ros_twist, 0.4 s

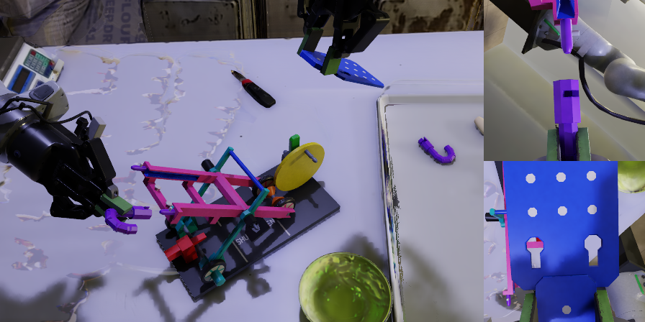R 509 -4 418, -24 30 -93, -79 -61 0, 42. L 333 264 303, -46 -82 -33, 43 -54 72, 13. Camera -8 13 846, 62 13 -78, 9 -99 -9

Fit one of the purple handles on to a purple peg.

right_twist: {linear: {x: -0.022, y: 0.055, z: -0.031}, angular: {x: 0.00, y: 0.00, z: 0.00}}
right_gripper: {position: 0.002}
left_twist: {linear: {x: 0.002, y: 0.043, z: 0.044}, angular: {x: 0.12, y: -0.30, z: 0.13}}
left_gripper: {position: 0.000}
